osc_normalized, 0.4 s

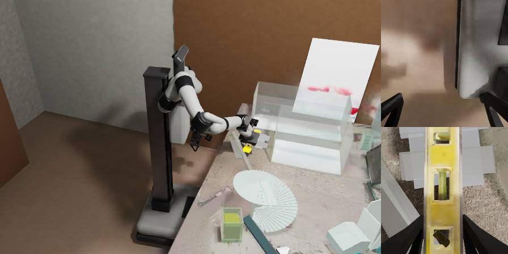R 448 -36 61, 12 47 -87, 97 -24 0, 42. L 74 304 -278, 1 0 -100, 0 -100 0, 89. Base. Camera 432 -1647 1249, -17 81 -56, 98 20 0

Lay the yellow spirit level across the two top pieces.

[0.092, 0.266, -0.012, 0.005, -0.007, 0.091, 1.00, 0.000, 0.000, 0.000, 0.000, 0.000, 0.000, -0.99, 0.000, 0.000, 0.001]
